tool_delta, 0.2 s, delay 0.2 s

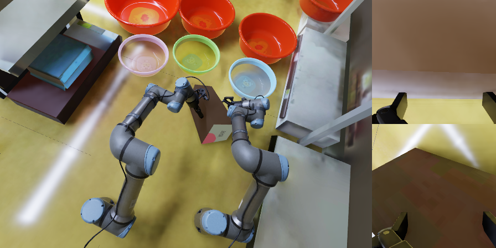R 386 1251 676, -75 64 19, 27 55 -79, 88. L 237 1232 623, 48 87 -14, 32 -32 -89, 88. Camera 1369, 11 91 40, 99 -12 0

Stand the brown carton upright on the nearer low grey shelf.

R493493495500499500500 L507505492500501501500
